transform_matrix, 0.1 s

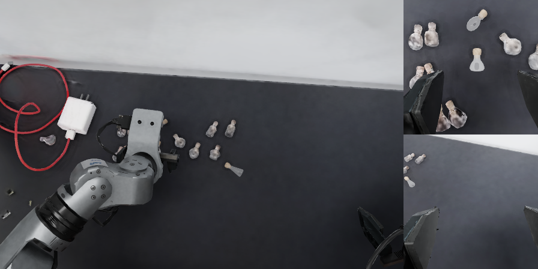R 231 -278 155, 73 32 -60, 35 -93 -6, 80. L 306 96 46, 49 -1 -87, -3 -100 0, 67. Camera 135 -12 763, 28 3 -96, 10 -100 0
right matrix: 0.583 0.354 0.731 0.231 0.168 -0.933 0.318 -0.278 0.795 -0.062 -0.604 0.155; gripper: 0.080
left matrix: 0.873 -0.028 0.488 0.306 -0.025 -1.000 -0.013 0.096 0.488 -0.001 -0.873 0.046; gripper: 0.067

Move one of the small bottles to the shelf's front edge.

left matrix: 0.872 -0.029 0.488 0.308 -0.026 -1.000 -0.014 0.096 0.489 0.000 -0.873 0.038; gripper: 0.031
